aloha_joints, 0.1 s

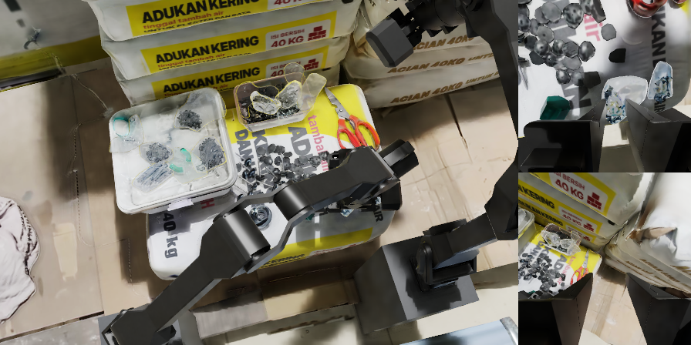R joints 0 86 102 -74 0 -26, 349 -271 379, 52 0 -85, 38 -90 23, 39. L joints -70 139 104 -50 -6 -58, 180 -169 38, 14 -4 -99, -21 -98 1, 19. Camera -86 79 1025, 35 -9 -93, -25 -97 0
[-1.219, 2.426, 1.812, -0.872, -0.112, -1.006, 0.22, -0.008, 1.510, 1.783, -1.292, -0.008, -0.458, 0.46]

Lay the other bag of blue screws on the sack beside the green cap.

[-1.220, 2.444, 1.795, -0.836, -0.112, -1.006, 0.15, -0.008, 1.510, 1.783, -1.292, -0.008, -0.458, 0.47]
